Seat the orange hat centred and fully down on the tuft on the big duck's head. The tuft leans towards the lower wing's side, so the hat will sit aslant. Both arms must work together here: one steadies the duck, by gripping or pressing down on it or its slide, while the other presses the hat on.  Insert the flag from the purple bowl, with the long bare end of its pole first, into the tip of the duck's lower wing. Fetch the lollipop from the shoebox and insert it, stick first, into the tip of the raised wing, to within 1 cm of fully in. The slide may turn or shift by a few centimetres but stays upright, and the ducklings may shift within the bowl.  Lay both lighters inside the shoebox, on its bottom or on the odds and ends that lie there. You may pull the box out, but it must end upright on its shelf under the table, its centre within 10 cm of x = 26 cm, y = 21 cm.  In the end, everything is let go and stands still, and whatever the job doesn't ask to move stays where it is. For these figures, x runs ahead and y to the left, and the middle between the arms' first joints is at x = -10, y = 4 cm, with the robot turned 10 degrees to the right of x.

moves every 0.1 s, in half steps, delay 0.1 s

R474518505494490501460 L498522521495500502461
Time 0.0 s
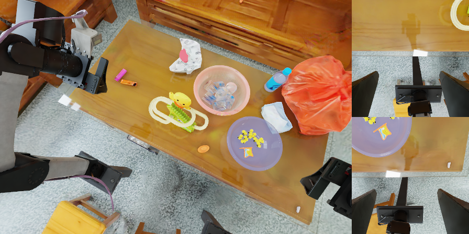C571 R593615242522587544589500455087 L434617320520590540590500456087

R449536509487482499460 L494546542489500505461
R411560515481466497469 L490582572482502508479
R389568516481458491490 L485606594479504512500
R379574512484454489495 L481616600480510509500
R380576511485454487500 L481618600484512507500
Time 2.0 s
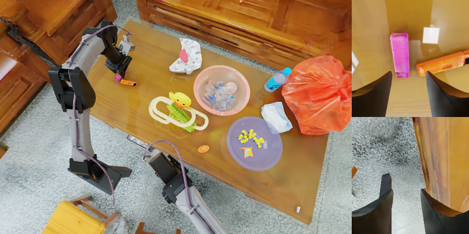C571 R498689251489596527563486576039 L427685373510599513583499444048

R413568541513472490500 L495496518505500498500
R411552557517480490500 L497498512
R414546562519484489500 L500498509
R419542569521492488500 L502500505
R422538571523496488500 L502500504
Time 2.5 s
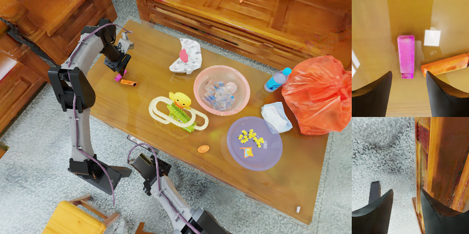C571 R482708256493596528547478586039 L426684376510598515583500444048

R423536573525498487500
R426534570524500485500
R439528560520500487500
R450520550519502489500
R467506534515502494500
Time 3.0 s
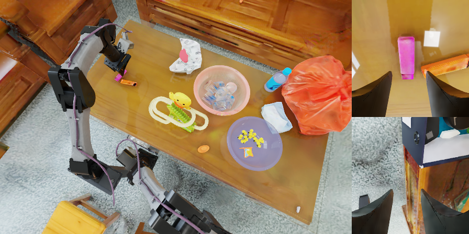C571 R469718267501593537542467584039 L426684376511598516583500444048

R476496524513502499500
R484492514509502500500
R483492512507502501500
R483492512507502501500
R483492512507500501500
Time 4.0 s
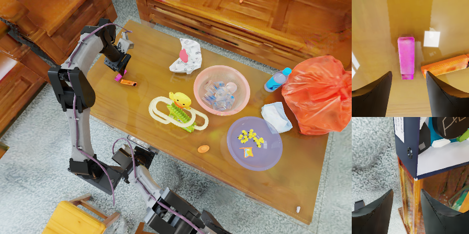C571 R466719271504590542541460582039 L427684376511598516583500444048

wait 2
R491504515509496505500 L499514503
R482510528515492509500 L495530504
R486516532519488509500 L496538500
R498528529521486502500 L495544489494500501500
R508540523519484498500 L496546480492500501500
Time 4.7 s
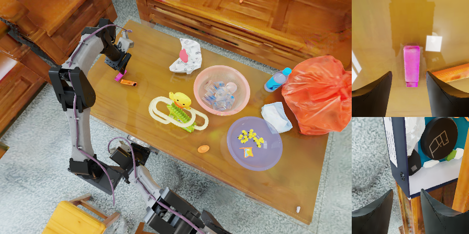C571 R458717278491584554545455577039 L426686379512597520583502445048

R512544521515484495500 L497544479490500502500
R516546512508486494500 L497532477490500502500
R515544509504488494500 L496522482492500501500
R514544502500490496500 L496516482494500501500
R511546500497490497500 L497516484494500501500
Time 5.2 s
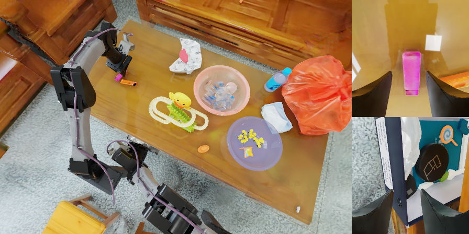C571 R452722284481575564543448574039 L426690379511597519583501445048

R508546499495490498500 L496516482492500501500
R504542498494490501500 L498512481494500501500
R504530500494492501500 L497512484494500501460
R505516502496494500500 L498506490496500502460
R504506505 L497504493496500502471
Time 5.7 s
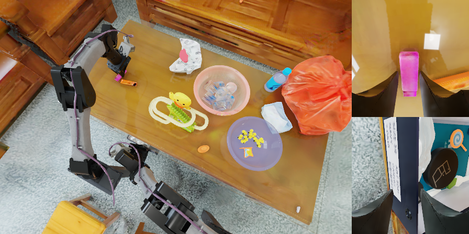C571 R452728284479575563540448575039 L426691378512598517583500444025

R504502505 L497504493497500503480
R504504505 L497504493497500503480
R504504505 L497504493497500503480
R500502496489496509488 L498504495
R496502486483496516488 L498504495
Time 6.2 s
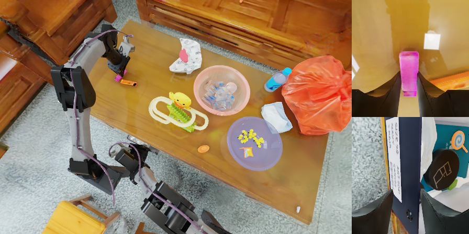C571 R452729284478575562539449576036 L426691378512598517583500444021

R490500472474494525493 L498504495
R482498455466494532500 L498504496
R475494443460492537487 L498504496
R469490435457492541487 L498504496
R463492427454490544492 L498504496
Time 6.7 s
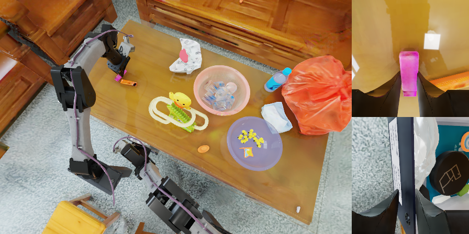C571 R452729284467578553545464581019 L426691378512598517583500444021

R458494416451490548500 L498504496
R465494419454490540500 L499504498
R469492424460490533500 L499504498
R473488438471490524500
R477484447479492516500
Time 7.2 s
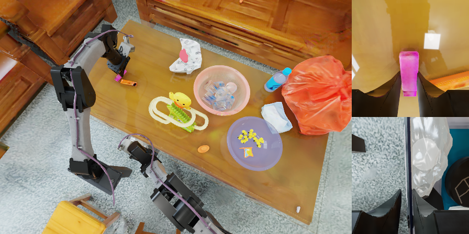C571 R448731278449577538549490587015 L426691377512598517583500444021

R481482456485492511500
R486480463488494507500
R487480464490494507485
R487480464490494507485
R484480470492494506500
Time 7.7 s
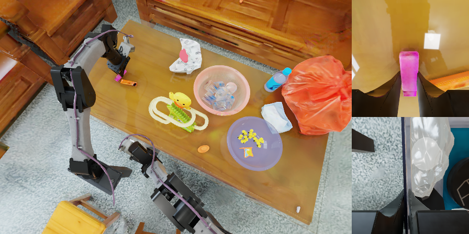C571 R448731276446577534549495587004 L426691377512598517583500444021

R488482483
R490484493
R491484500
R493484503
R492486506
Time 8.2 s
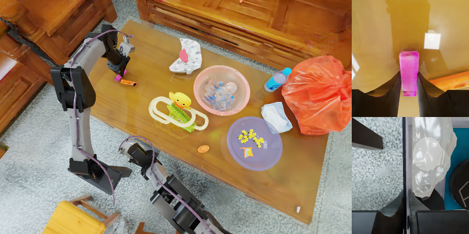C571 R447730271445578529547500588004 L426691377512598517583500444021

R494488507
R495488509
R495488509
R495490509
R495492509
R495492509
R495492509
R495492509
R497492508
R497492508
R497492508
R497492508
R497492508
R497492508
R496492506
R496494506
R496494506
R496494506
R497494508
R498496505
R496496506
R498496505
R498496505
R498496505
R498496505
R498496505
R498496505
R510490498 L500470500
R521486488 L500438500
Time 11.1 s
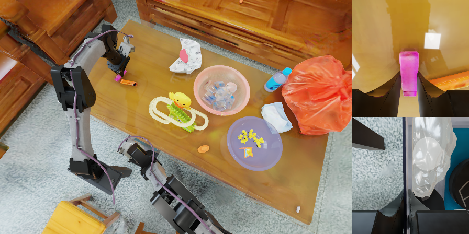C571 R446729271444578529547501588004 L426691376511598516583500444021

R544480472502498499497 L514394487502502499490
R569484459 L531358486510504498490
R585496445500500491497 L550358454512510497490
R591506438501502488496 L572360431516514497490
R588512426501502488496 L587372400517518495490
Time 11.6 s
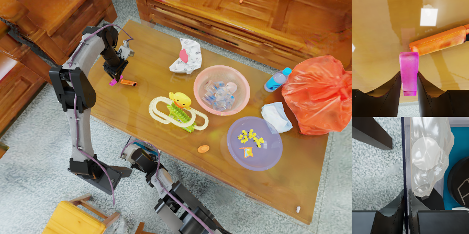C571 R451722264438574527544504590005 L426682362504600499582496442021

R585512419501502488496 L589394389515518494490
R567514403501502488496 L584418382514516492490
R546516386501500487496 L581432381513516490490
R527522372501500487496 L582442379514516487490
R520524367501502487496 L582446379516518482490
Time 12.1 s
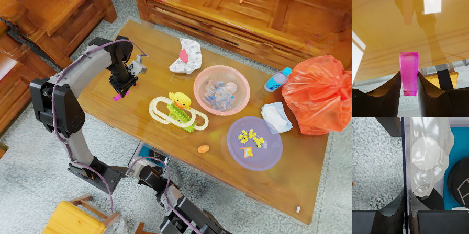C571 R459720245437573526541504591005 L440670333500600495570497429021

R522528372502506484496 L580458375517520479490
R528530380502510484496 L581466371516522476490
R532532394504514483496 L579476367512524473490
R536534403506516484496 L580484364509524470490
R538536409508516483496 L581494362505528467490
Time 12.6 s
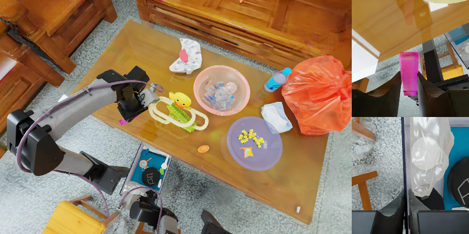C571 R453719218434573519534506594005 L450669307500600498555498416021

R539536415510516483496 L582502359502530464490
R543536433511516484496 L580510355497532464490
R544536450512518484496 L578514354493532464490
R550538480514518483496 L577518352489532465490
R553538501516518482496 L576522351486532469490
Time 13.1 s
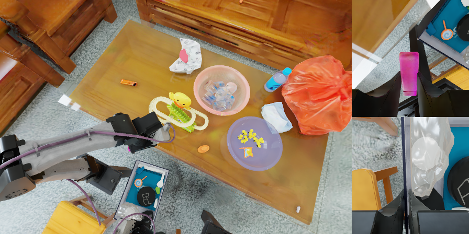C571 R449720192433573514531509595005 L461677274511599498525495403021

R555540522516518482496 L574528350484530474490
R556540532518518481496 L568532348482528479490
R557540534518516481496 L558546354484524488490
R556540532517514479496 L548558356483522492490
R557540530517512479496 L538566372485514496490
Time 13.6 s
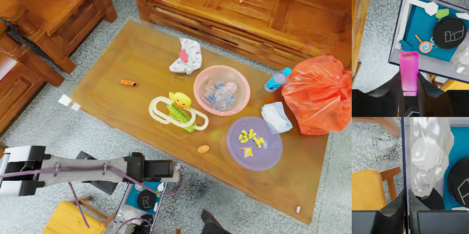C571 R449720190433573517534509594005 L472690246517598491495492400021

R556540528515510480496 L529570387488508497490
R551536526514510483496 L521574403489502496490
R545534524513508485496 L515576415491498495490
R535528520511506486496 L511576425491494495490
R524520514507504490496 L511576430490494493490
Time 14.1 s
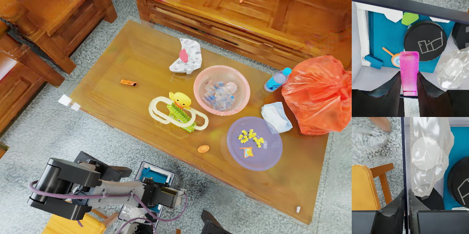C571 R454723192438575522538504593004 L473711228514598488485490402021

R510510509505502496496 L511558441490492493490
R503504503 L512540449489492496490
R501502502 L522512460489492494490
L530494465489494490490
L536482467488496488490
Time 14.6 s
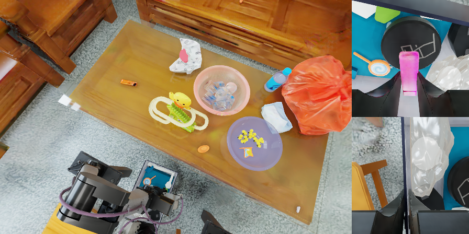C571 R456725194441577525539500592004 L469724223512599489487491401021

L535482469488498488490
L535482469489498490490
L533482470489498490490
L531482471489498490490
L531482476490498491490
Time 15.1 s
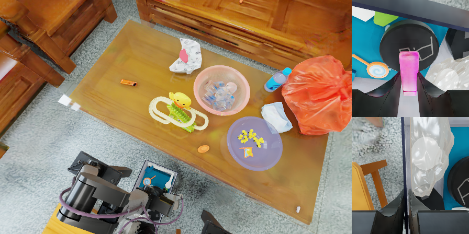C571 R456725194441577525539500592004 L470724222513598489488490401021

L526484480492500492490
L520484485493500494490
L511488491494500496490
L506494493
L503498497
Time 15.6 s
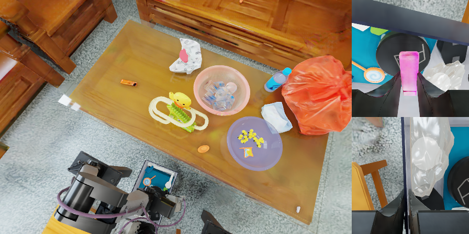C571 R456725194441577525539500592004 L474722219517597485488487402021

hold
hold
hold
L501512493
L501522487
L495530485503498503490
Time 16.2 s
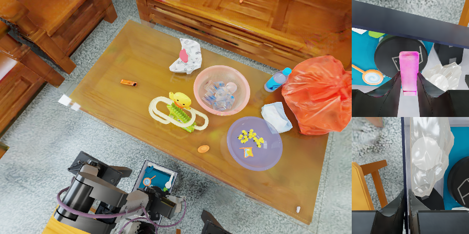C571 R456725194441577525539500592005 L475722218519597484488486402021

L483540492505498507490
L481542502506498508490
L483538505508498508490
L484534507508498508490
L485534506507498506490
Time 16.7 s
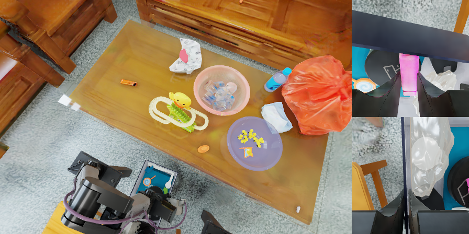C571 R456725194441577525539500592005 L476725215519597483488485402021

L487536510507498506490
L485536511507500506490
L483530512507500506490
L483524512507500506490
L483522512507500506490
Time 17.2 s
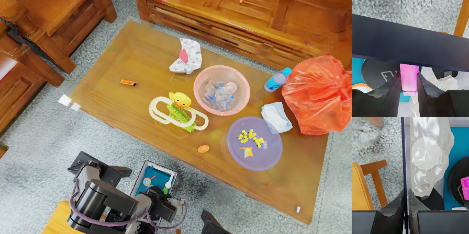C571 R456725194441577525539500592005 L476728214519596482489484402021

L484520514507500506490
L484522514507500506490
L484520514507500506490
L485516511506500504490
L492508506
L493506505
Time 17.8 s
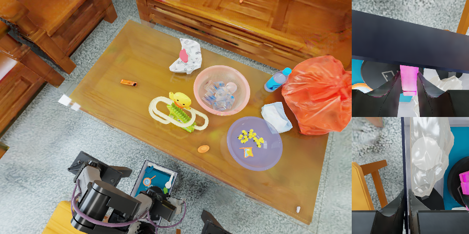C571 R456725194441577525539500592005 L474730215518597484489485402021

L493504505
L495502504
L495502504
L495502502
L495502502
L495502502
L495502502
L495502502
L496500502
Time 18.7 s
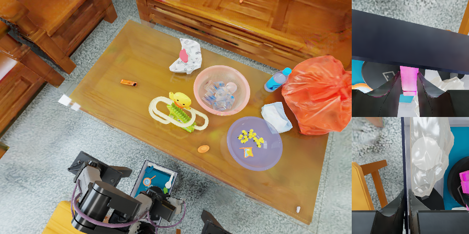C571 R456725194441577525539500592005 L474731215518597485489487402021

hold
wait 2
L500500500500500500514
L500500500500500500513
L500500500500500500511
hold
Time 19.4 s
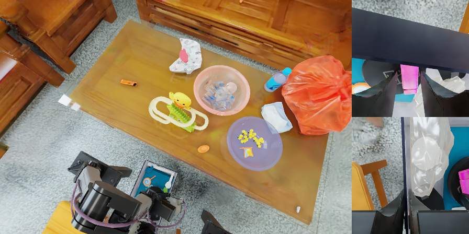C571 R456725194441577525539500592005 L474731215517597485489487402033

hold
hold
L501470502
L499442503
L512396512
L533364516496500491500
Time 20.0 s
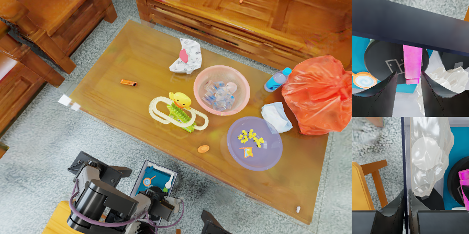C571 R456725194441577525539500592005 L470727217512598487490489401033

L538348538495500489500
L545346559495502489500
L541356583497506488500
L532368597498512490500
L510390616499516494515
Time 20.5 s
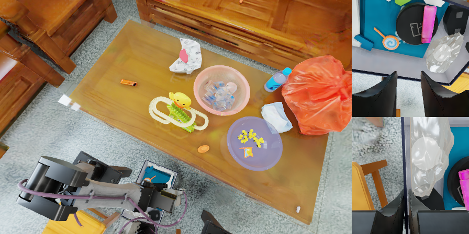C571 R456725194441577525539500592005 L471700230509599491494491401033

L497408628499518494515
L487420635498520490508
L482424639499520487500
L477428641501520482500
L477432646502520479500
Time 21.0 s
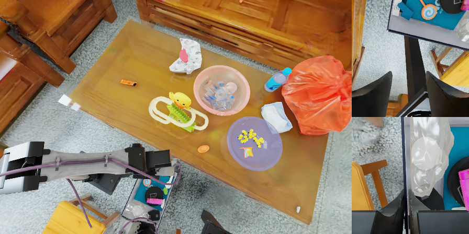C571 R456725194441577525539500592005 L462685258503600491495492400048

L474434649504520479500
L473436652507522477500
L474438654510522478500
L473438656512524477500
L472444661512524482500
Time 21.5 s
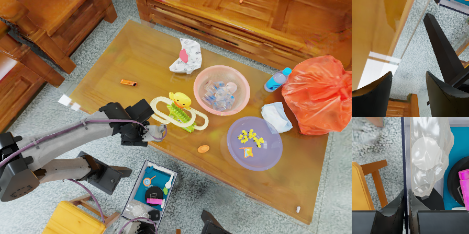C571 R456725194441577525539500592005 L452675289509599494495494400048

L470454660510524487500
L471464662508524488500
L471468663508522488500
L472482665509522490500
L474492664507522490500
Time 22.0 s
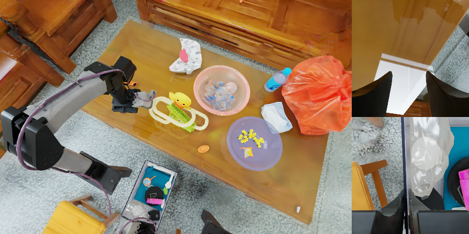C571 R456725194441577525539500592005 L444669322512599497489498401048

L476512655503522492500
L478528649501522493500
L489546629501518493500
L498558615501516493500
L505550581500512491500
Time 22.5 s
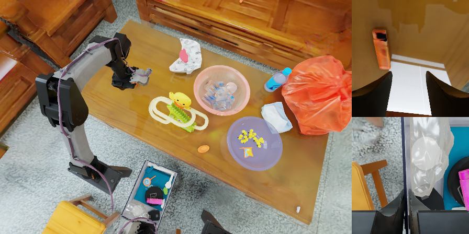C571 R456725194441577525539500592005 L439676350512599496481498402048

L508538558502508490500
L506512534503504492500
L504494524505502491500
L504486518505500491500
L503488516505500491500
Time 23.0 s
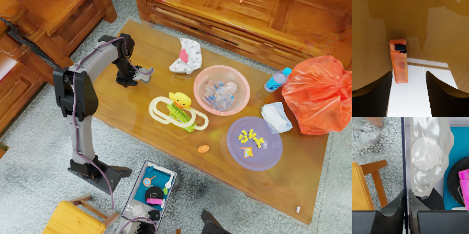C571 R456725194441577525539500592005 L439685359511599493477496403048

L503488516505500491500
L503488516505500491500
L502488514503500492500
L502492510
L502498504
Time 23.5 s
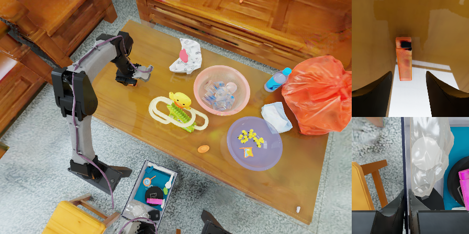C571 R456725194441577525539500592005 L440684361514599495477499403048

L500504496
L498504496
L498504496
L497504497
hold
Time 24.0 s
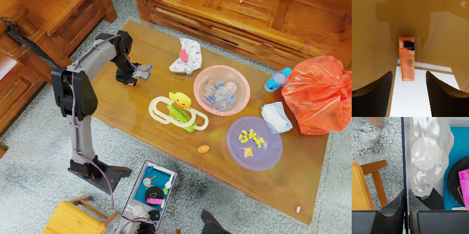C571 R456725194441577525539500592005 L440684362516599495477499403048

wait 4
L496516502
L494530507
L493540503
L492548497
L494544492
L497538493
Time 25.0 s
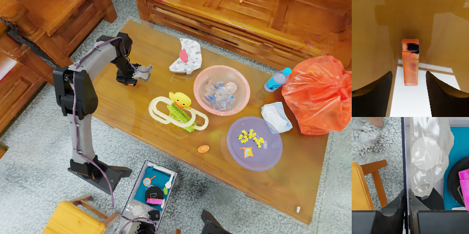C571 R456725194441577525539500592005 L439688363516599496477500403048

L497528493
L497522493
L497516493
L497516493
L497516493
L497514493
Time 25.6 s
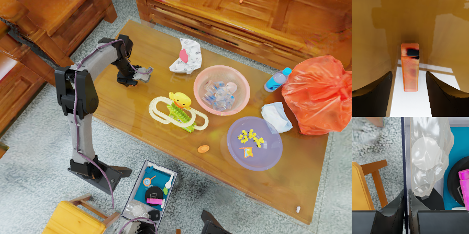C571 R456725194441577525539500592005 L439690363516599496477500403048

L498510495496498502460
L498506496498498501460
L499504498498498501471
L498504496498498501480
L499504498498498501480
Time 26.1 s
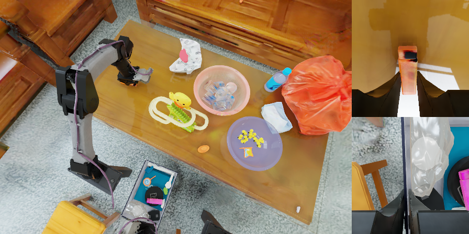C571 R456725194441577525539500592005 L439691363516599495477499403021

L499504498498498501480
L499504498
L499504498
L499504498
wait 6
L496472486
L493444475
L498406442499502498490
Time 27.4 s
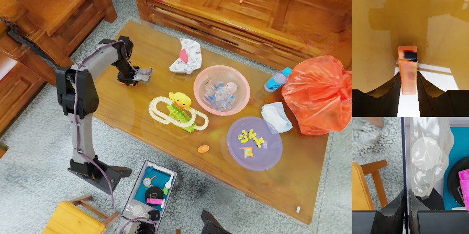C571 R456725194441577525539500592005 L439691362515599494478497403021

L506372419504502494490
L526360399508502488490
L547368388512502484490
L566402366508502483490
L574430356504502483490
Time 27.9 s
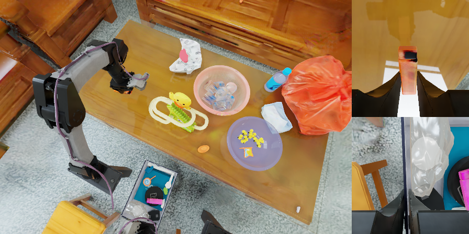C571 R456725194441577525539500592005 L438677341515598486479490403021

L574452356502498486490
L574460360505496487490
L573472358505494491490
L572482355505492491490
L567494355506490493490
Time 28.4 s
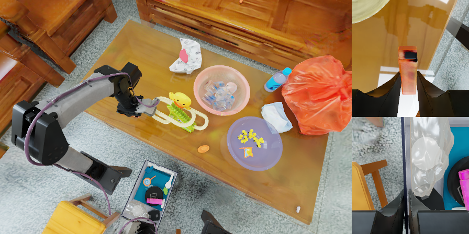C571 R456725194441577525539500592005 L451675310516597483478487403021

L562502353505488496490
L557508357505486498490
L553514358508484499490
L551518362510480498490
L549520363510478498490
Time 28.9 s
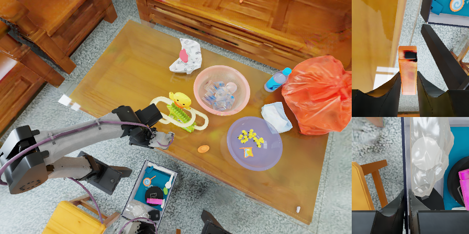C571 R456725194441577525539500592005 L463681278513598484478487403021

L548522365510478498490
L548524365510478498490
L543534370510478498490
L538544372511480500490
L529558387511482500490
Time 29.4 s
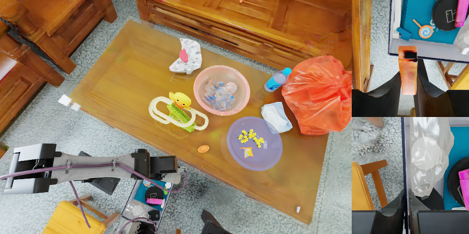C571 R456725194441577525539500592005 L473689252513599489481491402021

L524566400510484498490
L516576423507486495490
L510582439506490493490
L500584454505492496490
L496584462505496496490
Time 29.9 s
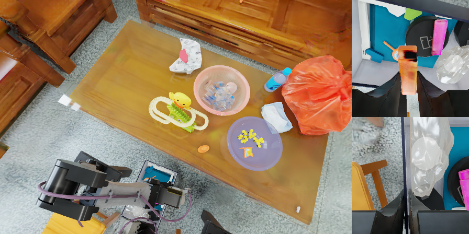C571 R456725194441577525539500592005 L476711230510599493487494401021

L499574472504498494490
L500566480504500494490
L503548488503500492490
L509536490503502492490
L511522491503504492490
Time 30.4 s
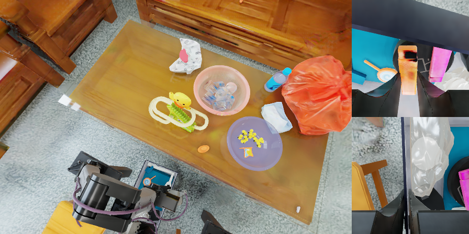C571 R456725194441577525539500592005 L473728226509599494490495401021

L516514491502504490490
L522500490501504488490
L520494491502504490490
L518490492503504492490
R499498503 L518490492502506490490
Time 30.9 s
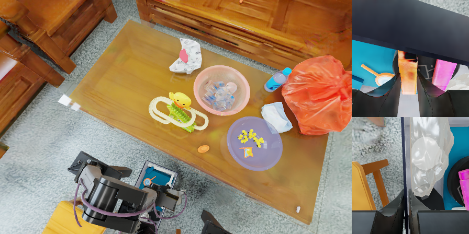C571 R456725193441577524539501592005 L472733226509599495491495400021

R499498503 L519490494502506490490
R500498504 L519490494502506490490
R500498504 L517490495501506493490
R499498503 L516490493501504493490
L516490493499504494490
